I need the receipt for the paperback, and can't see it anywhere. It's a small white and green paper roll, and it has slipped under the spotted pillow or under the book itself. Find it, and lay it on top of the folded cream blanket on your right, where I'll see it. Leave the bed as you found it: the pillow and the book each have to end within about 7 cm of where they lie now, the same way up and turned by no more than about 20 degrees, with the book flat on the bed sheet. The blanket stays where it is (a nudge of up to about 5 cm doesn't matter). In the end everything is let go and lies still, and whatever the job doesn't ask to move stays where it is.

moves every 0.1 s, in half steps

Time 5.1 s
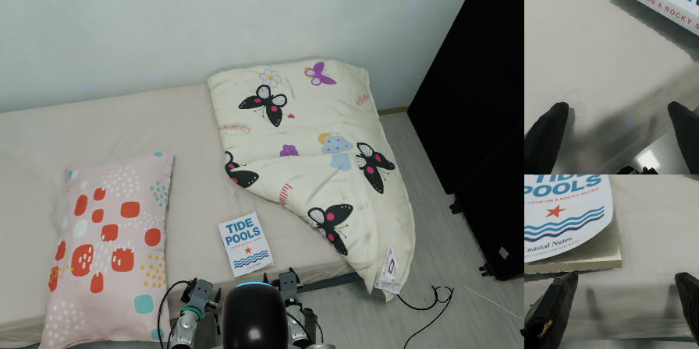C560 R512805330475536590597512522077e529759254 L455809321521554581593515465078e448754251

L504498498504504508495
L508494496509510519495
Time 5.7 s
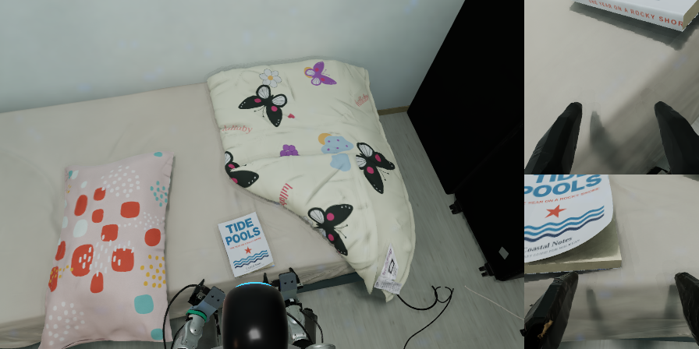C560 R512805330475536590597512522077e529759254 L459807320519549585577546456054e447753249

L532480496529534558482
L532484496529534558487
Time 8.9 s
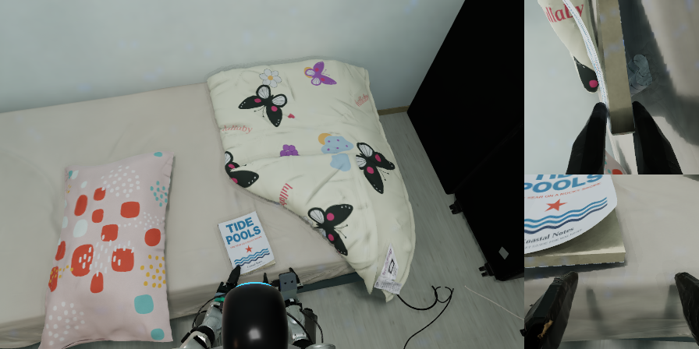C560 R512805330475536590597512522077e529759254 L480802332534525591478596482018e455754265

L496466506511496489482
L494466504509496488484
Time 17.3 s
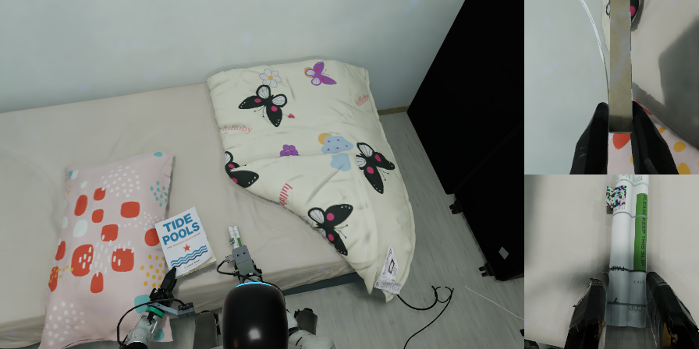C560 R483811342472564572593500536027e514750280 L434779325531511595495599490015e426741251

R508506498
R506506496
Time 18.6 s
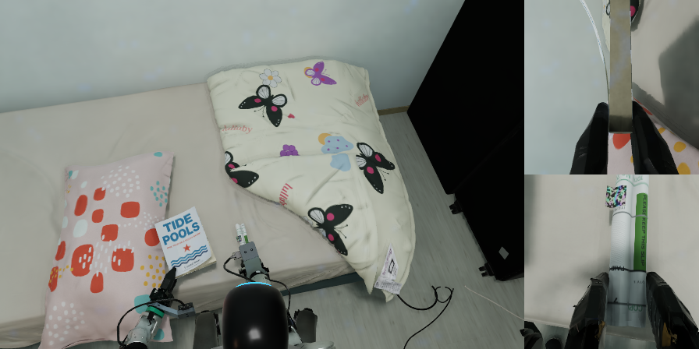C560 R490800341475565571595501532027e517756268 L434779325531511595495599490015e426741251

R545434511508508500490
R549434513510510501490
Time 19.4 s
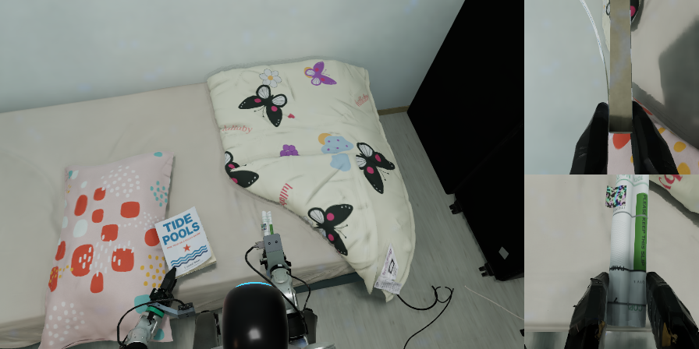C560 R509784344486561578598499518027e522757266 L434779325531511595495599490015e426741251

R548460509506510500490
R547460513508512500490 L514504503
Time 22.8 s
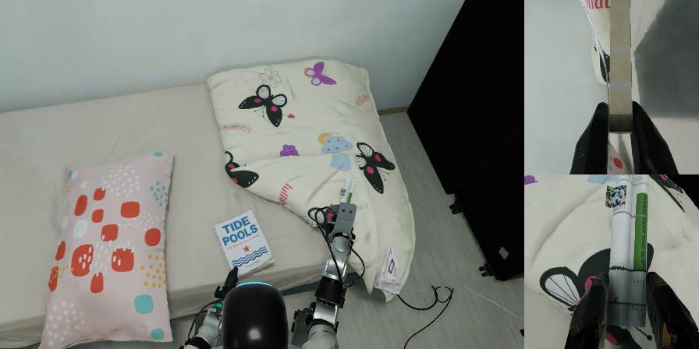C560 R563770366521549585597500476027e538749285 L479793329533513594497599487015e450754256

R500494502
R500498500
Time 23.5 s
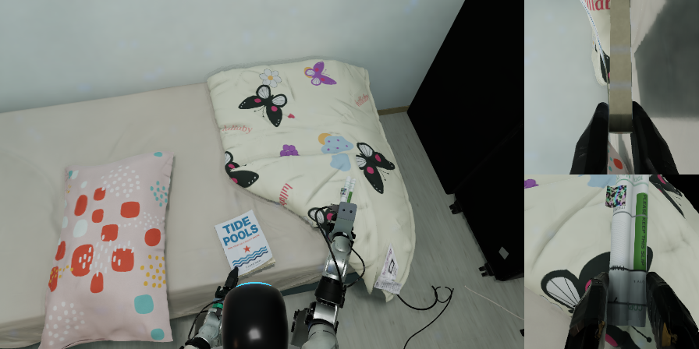C560 R563769366521548585597500476027e538749286 L479793329533513594497599487015e451754256

R502516502 L500518498496500502500
R502530506 L500534494492500504490
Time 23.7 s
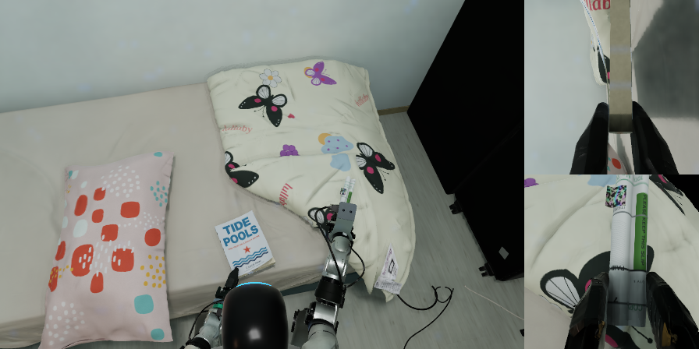C560 R563771366521548585597500476027e538749286 L479794328533515593496599486015e451755256

R503538510 L498546492490500505490
R505540512 L498546492488502505490
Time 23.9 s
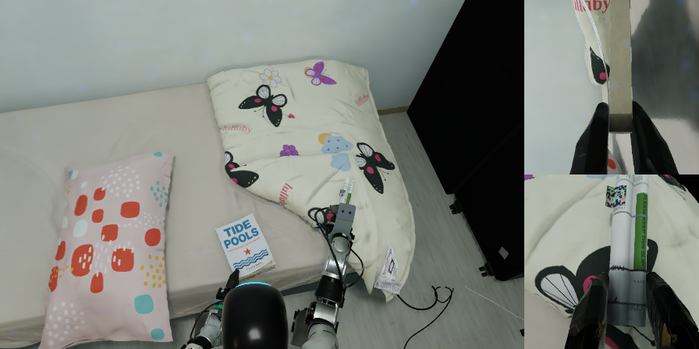C560 R563774367521549585597500476027e538749286 L480798328533518593494598483015e452755258

R505540512 L496546492486500505490
R502530508502500498514 L496538492486500503514
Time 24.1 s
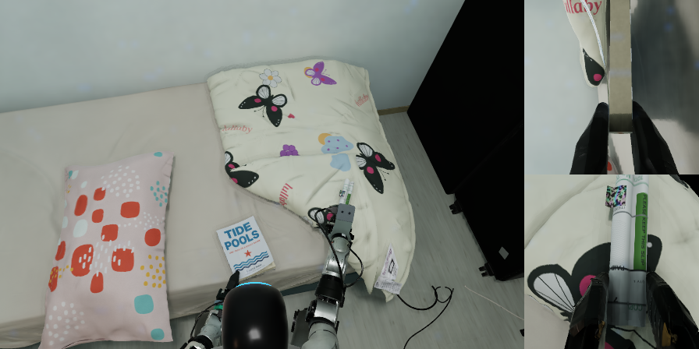C560 R564778368521549585597500476028e539748287 L480800327533520592493598482016e453755259

R502520506502500498514 L498540492484500505500
R500504500502500500525 L495542490482498505505
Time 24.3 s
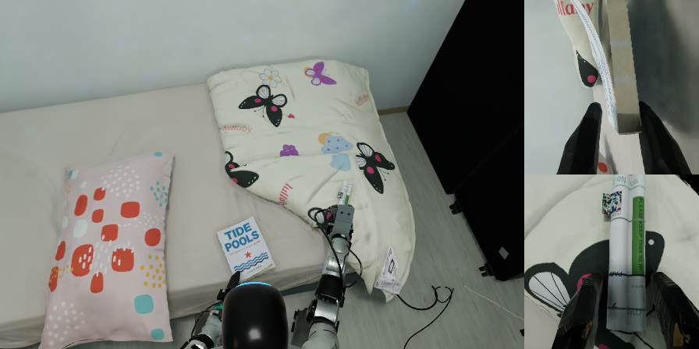C560 R564779368521548585597500476042e539748287 L480803327533523591492597478026e454755260

R498498496500500500517 L495540490482498505500
R495486484500500500515 L495536490484498505504
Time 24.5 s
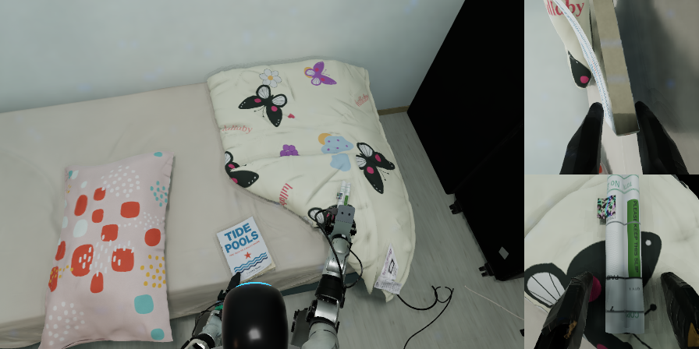C560 R564778368522548585597499475056e539748286 L480805327533527591490596475025e455755261

R489482473498500502508 L495536490484498505506
R484468455500500502505 L495536490486498503512
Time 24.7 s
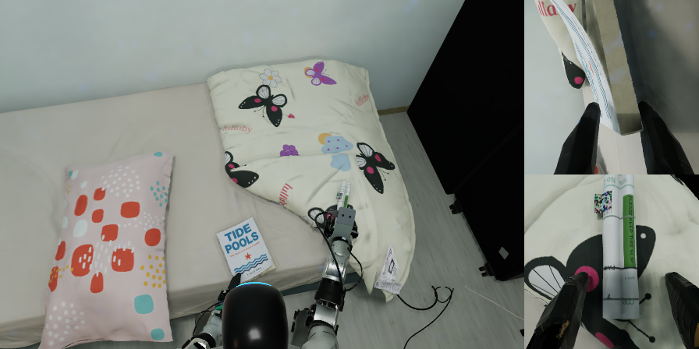C560 R564777364523549584597499474061e538750283 L480807326532530590489595472031e456755262

R479458445 L494536492486498503509
R475450439 L489528483486498503509
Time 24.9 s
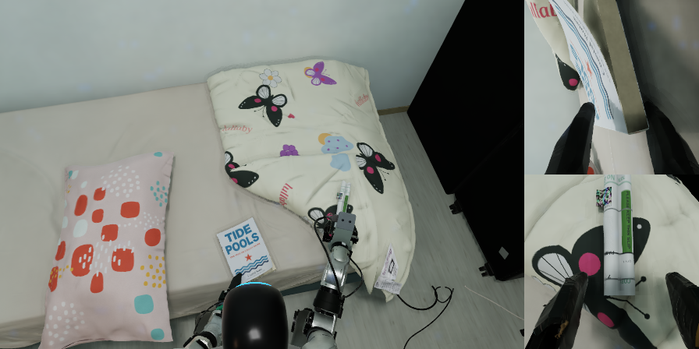C560 R563774359522549584597500474062e537753279 L481809326533532589489595470038e456754263

R477450443 L485520477488498503505
R482466461 L489512481492498502500
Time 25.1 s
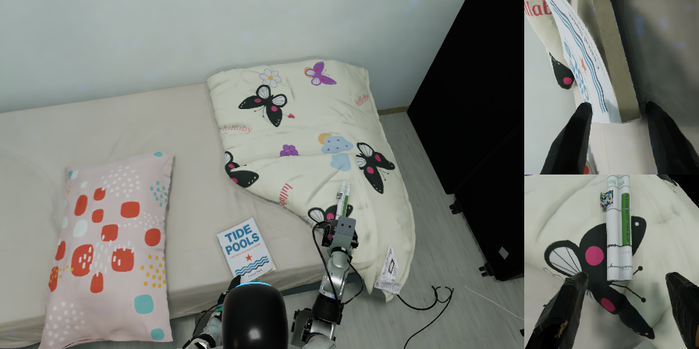C560 R561769355522548585597500475062e536755276 L480810324532534588489594468041e456755261

R486474465 L487504481494498502500
R488482465 L483502475494498504500
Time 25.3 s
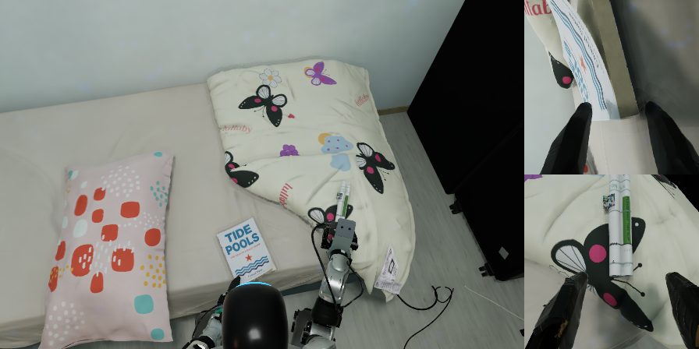C560 R560767352522547585597501475062e536755275 L479810323531535588489594467041e455755259

R488484463 L485496473
R490486467 L489496479
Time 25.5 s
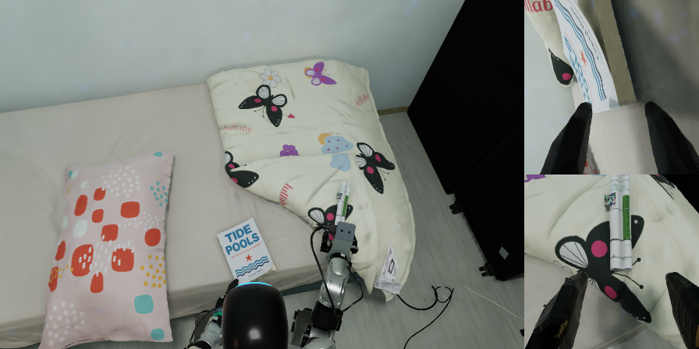C560 R559765349522547586597501475062e535756273 L478809321531535588489594466041e453755256

R493494478 L493500486
R497502488 L491502485
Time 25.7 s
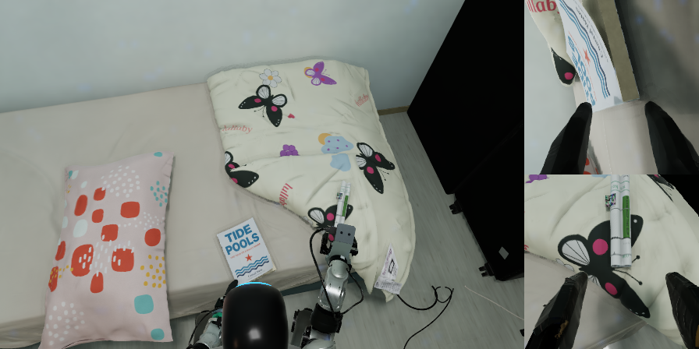C560 R558763348522547586597501475062e535756272 L478808320531535589489594467041e452755255

R498508494 L489504481
R500510496 L489504479
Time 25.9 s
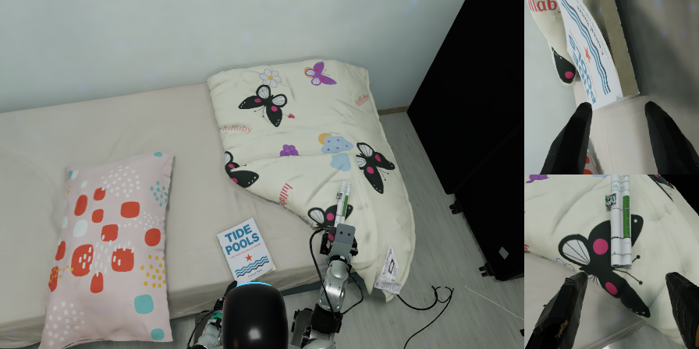C560 R558763348521547586597501475062e535756272 L477807319531535589489594467041e451754253

R500508496 L489504479
R500508496 L489504479
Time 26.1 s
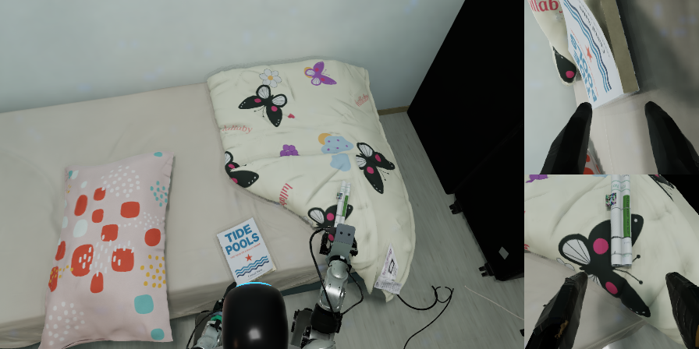C560 R558763347522547585597501475062e535756272 L477806318531535589489594467041e450754252

R500508496 L489504479
R500506498 L491504483
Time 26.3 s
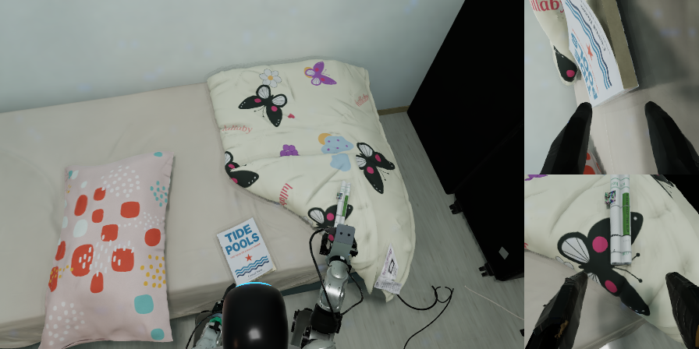C560 R558764347522548585597500475062e535756272 L476806317531535589489594467041e449754250

L493508490
L494510492
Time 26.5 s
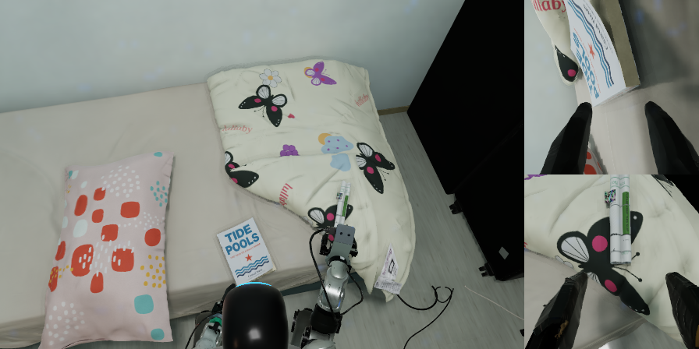C560 R558764347522548585597500475062e535756272 L476805316531534589489594467041e449754250

L494514492494500502500
L494512492494500502500
L494512492494500502500
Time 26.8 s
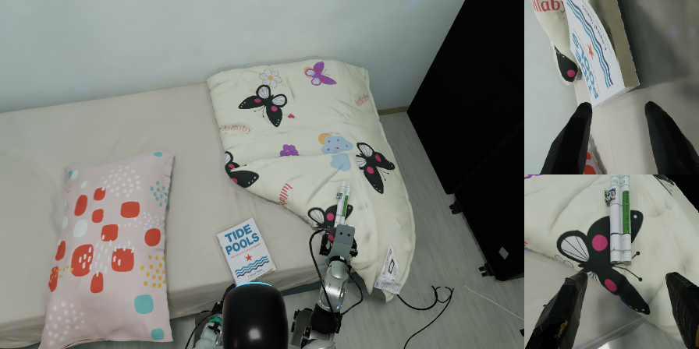C560 R558764347522548585597500475062e535756272 L476806316531535588489594467041e449754250

L494512492
L494508494
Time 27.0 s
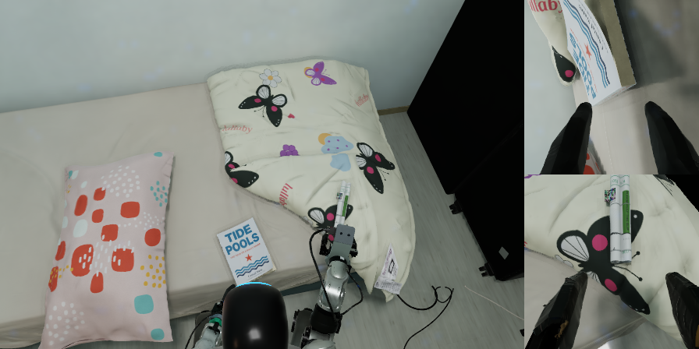C560 R558764347522548585597500475062e535756272 L476806316531536588489593466041e449754250

L496506496
L498502498
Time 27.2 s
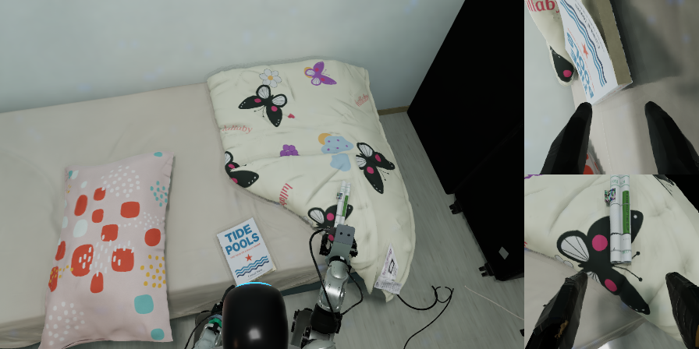C560 R558764347522548585597500475062e535756272 L476807315531537588488593465041e449754250

hold
hold
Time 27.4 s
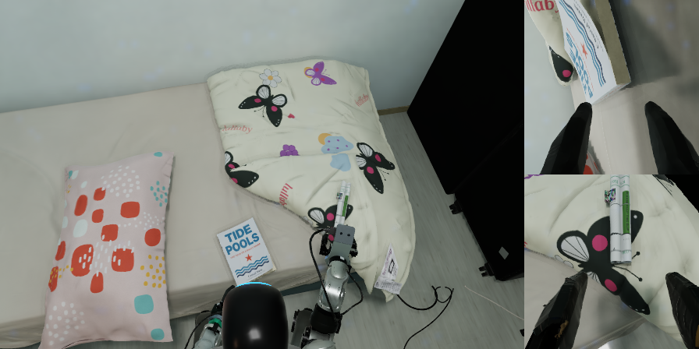C560 R558764347522548585597500475062e535756272 L475807315531537588488593465041e449754250

hold
hold
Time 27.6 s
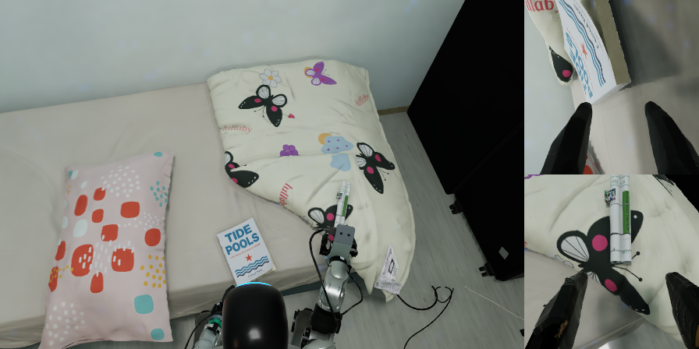C560 R558764347522548585597500475062e535756272 L475807315531537588488593465041e449754250

hold
hold
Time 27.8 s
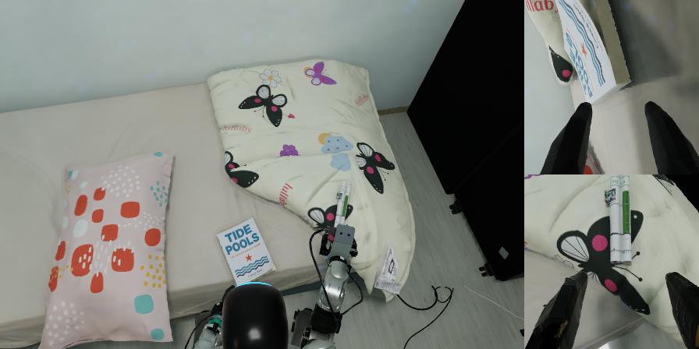C560 R558764347522548585597500475062e535756272 L475807315531537588488593465041e449754250

hold
hold
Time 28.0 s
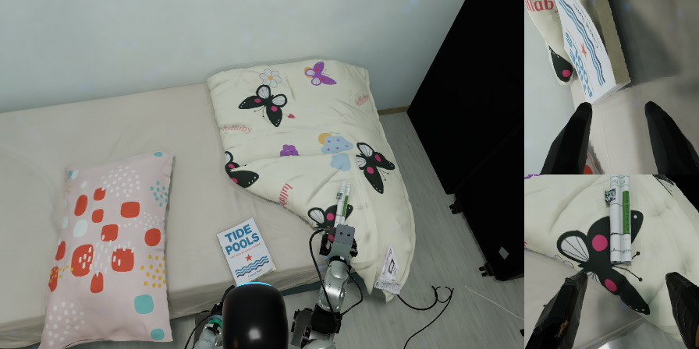C560 R558764347522548585597500475062e535756272 L475807315531537588488593465041e449754250

hold
hold
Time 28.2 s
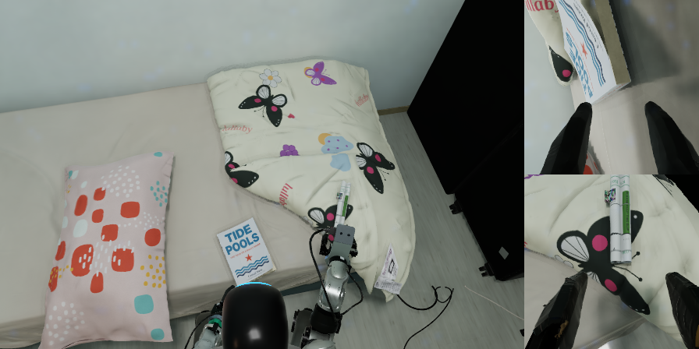C560 R558764347522548585597500475062e535756272 L475807315531537588488593465041e449754250

hold
hold
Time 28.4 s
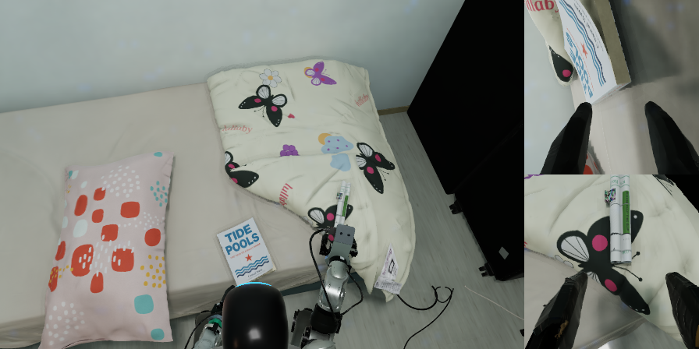C560 R558764347522548585597500475062e535756272 L475807315531537588488593465041e449754250

done
